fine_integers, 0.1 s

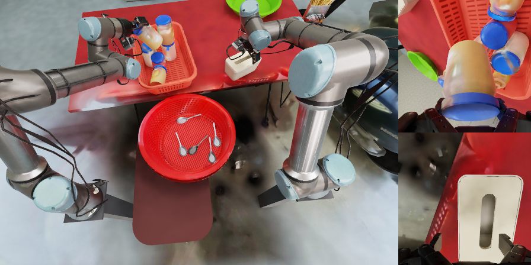R 656 -324 124, 12 -23 -97, 89 45 0, 88. L 738 213 286, 72 -43 -54, 9 83 -55, 79. Camera -154 3 928, 44 -2 -90, -8 -100 -1
65644,-32437,12432,15210,24835,-1950,8760,73847,21259,28562,-1848,22255,-7105,7876

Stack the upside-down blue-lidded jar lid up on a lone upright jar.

65641,-32438,12429,15210,24844,-1951,8760,78148,21577,26015,1329,22934,-3957,3834
